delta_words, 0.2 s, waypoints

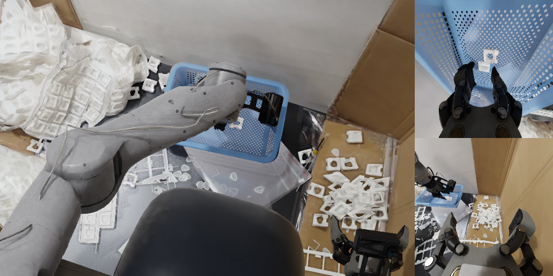R 294 1102 189, 14 25 96, 99 1 -15, 121. L 40 1294 467, 5 98 20, -22 20 -95, 34. Camera 1323, 0 95 30, 100 0 0

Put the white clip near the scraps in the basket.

L left 1 up 2 away 2 tipaway 0 open 1
